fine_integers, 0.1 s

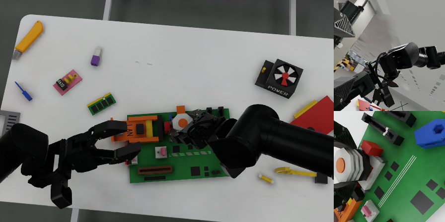R 447 27 57, 34 36 -87, -73 68 -1, 59. L 356 142 223, 34 -90 27, -35 -39 -85, 72. Camera 128 38 1158, 31 3 -95, 10 -99 0
44656,2693,5692,-10574,24286,2715,5878,35635,14226,22326,7529,-16736,24270,7194

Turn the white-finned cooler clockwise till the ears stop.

44656,2717,5693,-9960,24462,2680,5806,35658,14227,22350,7529,-16736,24271,7206
